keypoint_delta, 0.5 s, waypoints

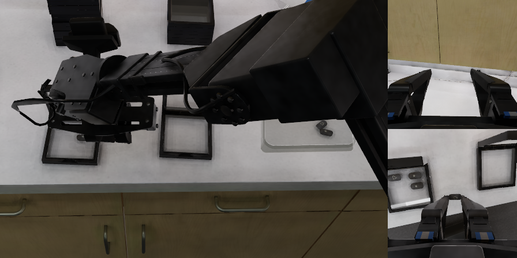R -61 641 406, 21 93 30, 98 -20 -8, 20. L -367 214 219, -27 -10 96, 96 2 28, 65. Camera 701, 7 83 55, 100 -9 0

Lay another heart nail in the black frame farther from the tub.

R416519494470484535462495540 L500500500500500500500499500
